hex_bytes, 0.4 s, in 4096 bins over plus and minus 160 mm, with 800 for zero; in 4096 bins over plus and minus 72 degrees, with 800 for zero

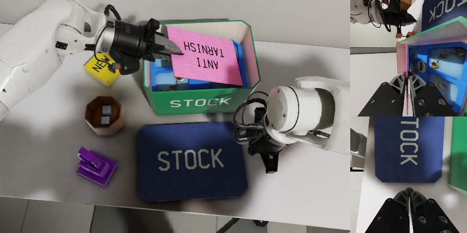R 190 731 222, -14 99 -1, -7 0 100, 0. L 5 601 422, 88 47 5, -47 88 -2, 3. Camera 787, 0 92 40, 100 0 0

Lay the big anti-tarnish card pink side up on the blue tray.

800800800800800800FFF7FA8097FF7FF802803C06
